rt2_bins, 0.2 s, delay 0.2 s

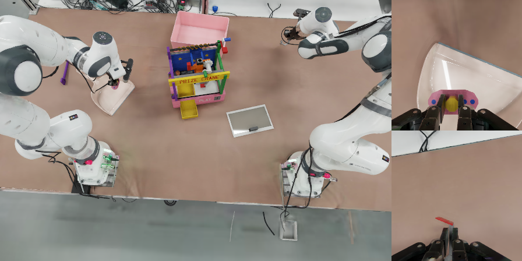R 747 -511 88, 45 -1 -89, -13 -99 -5, 7. L 389 472 97, 4 21 -98, -100 8 -3, 18. Camera -207 10 1090, 32 1 -95, 5 -100 1

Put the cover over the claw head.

0 108 139 131 117 124 143 255 128 117 133 135 121 114 254
